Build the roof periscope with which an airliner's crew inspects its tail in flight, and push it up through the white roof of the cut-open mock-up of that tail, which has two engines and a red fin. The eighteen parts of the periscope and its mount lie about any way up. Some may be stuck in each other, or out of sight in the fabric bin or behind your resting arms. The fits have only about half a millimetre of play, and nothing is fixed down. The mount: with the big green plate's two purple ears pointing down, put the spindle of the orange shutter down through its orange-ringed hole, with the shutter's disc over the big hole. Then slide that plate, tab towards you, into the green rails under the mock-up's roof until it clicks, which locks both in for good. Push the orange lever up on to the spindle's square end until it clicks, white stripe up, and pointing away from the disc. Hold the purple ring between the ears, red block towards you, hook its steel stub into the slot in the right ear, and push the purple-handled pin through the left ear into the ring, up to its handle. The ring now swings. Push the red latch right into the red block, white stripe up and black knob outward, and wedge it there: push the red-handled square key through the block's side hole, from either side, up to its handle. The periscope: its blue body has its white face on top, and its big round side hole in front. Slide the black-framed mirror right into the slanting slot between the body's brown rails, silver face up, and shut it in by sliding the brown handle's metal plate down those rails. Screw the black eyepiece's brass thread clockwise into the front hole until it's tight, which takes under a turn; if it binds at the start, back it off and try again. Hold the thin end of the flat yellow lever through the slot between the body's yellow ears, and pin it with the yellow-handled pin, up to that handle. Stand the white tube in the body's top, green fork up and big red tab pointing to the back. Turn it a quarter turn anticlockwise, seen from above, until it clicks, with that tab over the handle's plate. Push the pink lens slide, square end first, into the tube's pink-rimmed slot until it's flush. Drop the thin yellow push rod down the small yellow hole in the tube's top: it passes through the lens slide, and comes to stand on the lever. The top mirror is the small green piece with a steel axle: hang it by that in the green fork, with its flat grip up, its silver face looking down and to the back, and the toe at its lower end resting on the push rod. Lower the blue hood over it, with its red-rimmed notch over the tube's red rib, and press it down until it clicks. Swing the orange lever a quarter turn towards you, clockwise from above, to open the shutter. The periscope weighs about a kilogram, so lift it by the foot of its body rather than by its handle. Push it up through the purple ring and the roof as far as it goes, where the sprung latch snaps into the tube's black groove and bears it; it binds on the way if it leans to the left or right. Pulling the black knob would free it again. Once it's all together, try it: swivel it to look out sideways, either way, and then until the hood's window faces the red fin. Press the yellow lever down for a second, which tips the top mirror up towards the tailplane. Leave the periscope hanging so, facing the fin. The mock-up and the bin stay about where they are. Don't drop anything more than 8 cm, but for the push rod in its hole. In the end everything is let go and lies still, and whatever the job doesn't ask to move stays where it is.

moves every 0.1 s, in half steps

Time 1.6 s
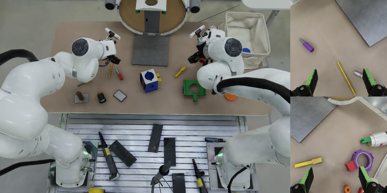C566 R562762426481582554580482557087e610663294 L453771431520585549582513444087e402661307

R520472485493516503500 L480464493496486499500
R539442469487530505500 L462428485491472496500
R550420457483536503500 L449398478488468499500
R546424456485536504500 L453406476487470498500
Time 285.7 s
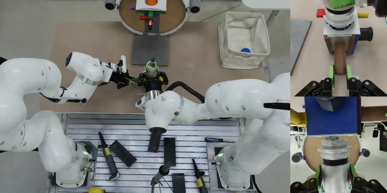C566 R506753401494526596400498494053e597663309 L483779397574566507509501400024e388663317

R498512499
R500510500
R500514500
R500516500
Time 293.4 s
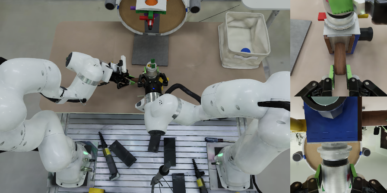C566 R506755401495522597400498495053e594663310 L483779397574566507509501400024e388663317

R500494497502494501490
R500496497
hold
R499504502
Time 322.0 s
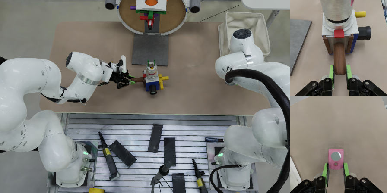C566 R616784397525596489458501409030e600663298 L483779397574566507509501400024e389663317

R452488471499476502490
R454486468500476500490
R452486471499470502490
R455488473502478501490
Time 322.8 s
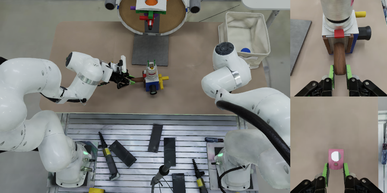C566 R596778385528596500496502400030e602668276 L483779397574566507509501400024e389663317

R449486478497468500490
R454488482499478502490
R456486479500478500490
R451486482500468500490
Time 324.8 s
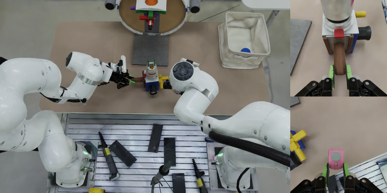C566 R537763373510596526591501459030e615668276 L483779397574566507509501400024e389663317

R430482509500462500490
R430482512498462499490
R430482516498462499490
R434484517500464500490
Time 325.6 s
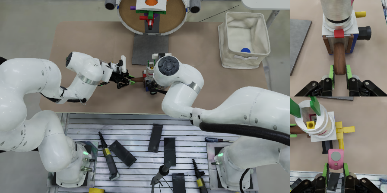C566 R514757377497596529600501506030e609664289 L483779397574566507509501400024e389663317

R471494509498486499490
R480494510500490500490
R484496513500492500490
R487498515500494500490
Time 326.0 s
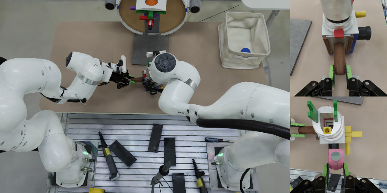C566 R510756379496596529599501512030e607663292 L483779397574566507509501400024e389663317

R488498514498494499490
R488498514
R487496511500496500490
R491498513500494500490
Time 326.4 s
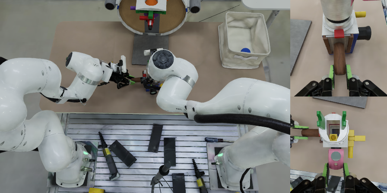C566 R508756381495596528599501515030e606663295 L483779397574566507509501400024e389663317

R494498508
R497500505
R496500502
R497498500
R497500500
hold
R498502503
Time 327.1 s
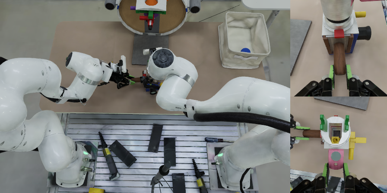C566 R508756382494596528599501517030e605662296 L483779397574566507509501400024e389663317

R498502506502500501490
R498502506
hold
hold
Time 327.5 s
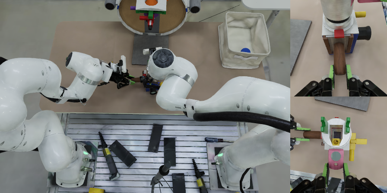C566 R507756383494596529598501517030e605662297 L483779397574566507509501400024e389663317

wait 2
R500498503
R501498506497500500490
R499498509
R499500509
R497500510
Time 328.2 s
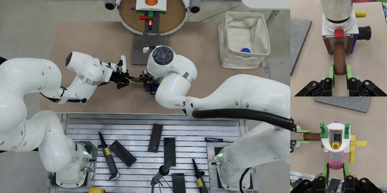C566 R507756384494596528599502517030e604662298 L483779397574566507509501400024e389663317

R499500512
R500500514
R497500515
R498500513
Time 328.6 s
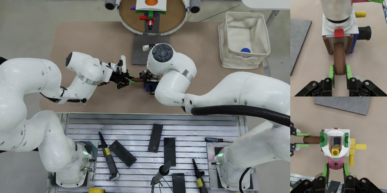C566 R507756387494596528599502517030e603662300 L483779397574566507509501400024e389663317

R498500513
R499500509
R499500504
hold
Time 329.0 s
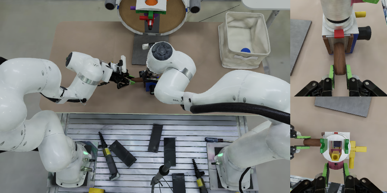C566 R507756389494596528599502517030e603662301 L483779397574566507509501400024e389663317

hold
hold
R499500504
R499500509
R500500507
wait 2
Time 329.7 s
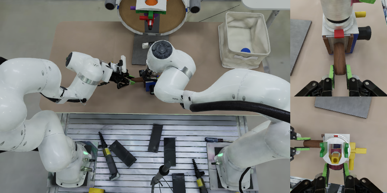C566 R507756390494596528598502517030e602662302 L483779397574566507509501400024e389663317

hold
R500500500501500498514
R500500500501500498512
R500500500500502500512
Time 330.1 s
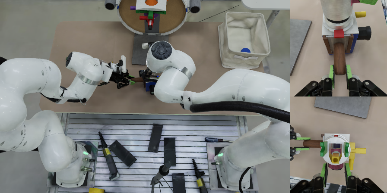C566 R507756390494596528599501517039e602662302 L483779397574566507509501400024e389663317

R500500500500502500506
hold
hold
hold
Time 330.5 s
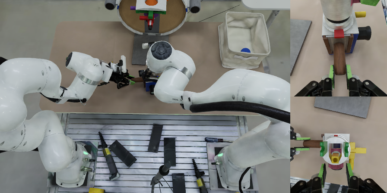C566 R507756390494596528599501517042e602662301 L483779397574566507509501400024e389663317

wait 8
R501500488
R502500480
R504498473
R506498477499498502500
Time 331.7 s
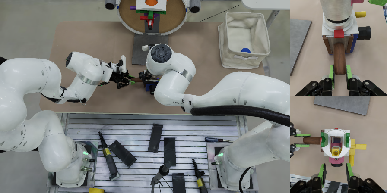C566 R507756386495596528599501517042e603662299 L483779397574566507509501400024e389663317

R504500483
R502502487506502502500
R502502487513506502500
R504504483519508501500
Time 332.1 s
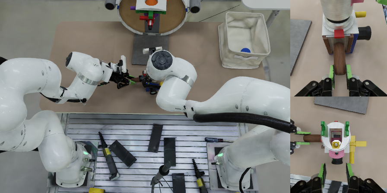C566 R507756384495594534599500514042e605663296 L483779397574566507509501400024e389663317

R505504489513506502500
R502502497506502502500
hold
hold
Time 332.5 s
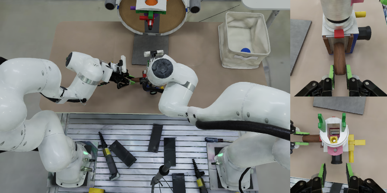C566 R508757383495593538599500512042e605663293 L483779397574566507509501400024e389663317

hold
hold
R500500500500500500460
R502500501500500500460
R500500500500500500462
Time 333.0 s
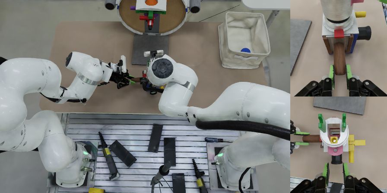C566 R507756383495593538599501513024e605663293 L483779397574566507509501400024e389663317

R500500500500500500471
R500500500500500500480
R500500500500500500490
hold
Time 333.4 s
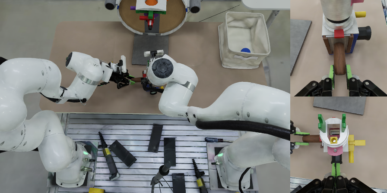C566 R508756383495592538599501513000e605663294 L483779397574566507509501400024e389663317

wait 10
R499502509
R498504520
R497504525
R496502519
R496498512
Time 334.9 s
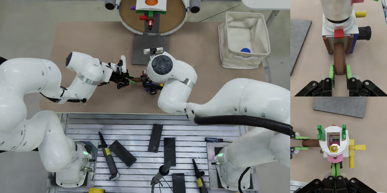C566 R507757386494593538599501513000e604663296 L483779397574566507509501400024e389663317

R497498510
R498500516
R497502518
R498502516
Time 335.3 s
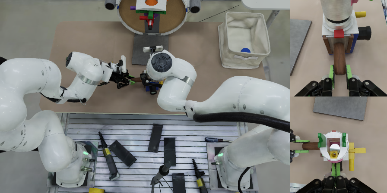C566 R507757389495593538599501513000e603662298 L483779397574566507509501400024e389663317

R498502513
R498500513
R499500509
R499500504
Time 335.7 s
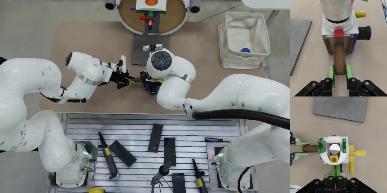C566 R507757391495593537599501513000e602662299 L483779397574566507509501400024e389663317

hold
hold
L500500500500500500523
L500500500500500500523
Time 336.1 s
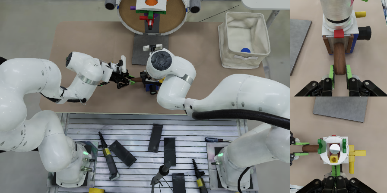C566 R507757391495593538599501513000e602662299 L483779397574566507509501400029e389663317

L500500500500500500523
L499498502500500500513
L493492500
L486488500
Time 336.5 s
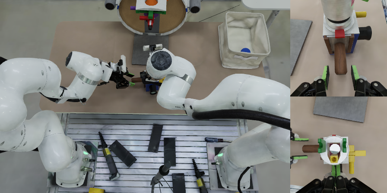C566 R507757391495592538599501513000e602662299 L482779397574567507509501400046e389663317

L463472496496496502483
L447462494495494504483
L448472500487484511487
L459496505480476518500
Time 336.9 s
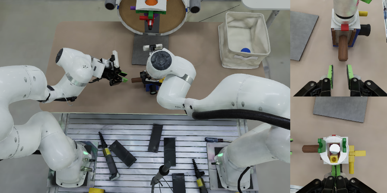C566 R507757391495593538599501513000e602662299 L473773398571570509518495402029e380664308

L474514509478474524500
L475510514481472520500
L471508514483470520500
L469510512483470520500
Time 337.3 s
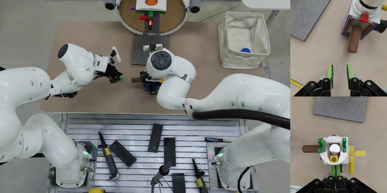C566 R507757391495593538599501513000e602662299 L467776400558581512540485409029e387663304

L472512512485468521500
L471510514486468520500
L474508513489468519500
L472510512490466517500
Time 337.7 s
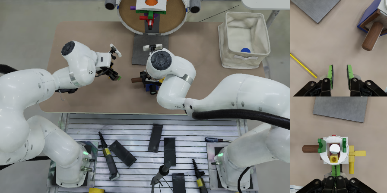C566 R507757391495593538599501513000e602662299 L462778403544589515562483423029e393662302

L474510513490464517500
L474510513493464517500
L472510515494464518500
L474510513496464517500
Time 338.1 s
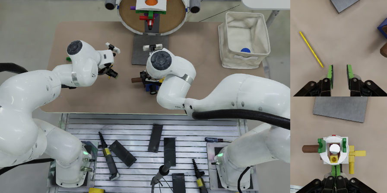C566 R507757391495593538599501513000e602662299 L456781405529594519581486444029e399662300

L474510513497464515500
L475510514498464513500
L484506508500478510500
L487506508501480508500
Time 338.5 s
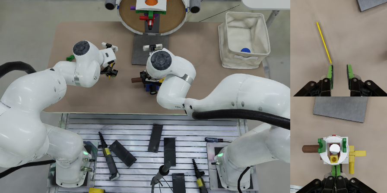C566 R507757391495593538599501513000e602662299 L452782407518596522592492461029e404662299

L487506508501476508500
L481508509501476508500
L491504506501488506500
L491502506502488504500
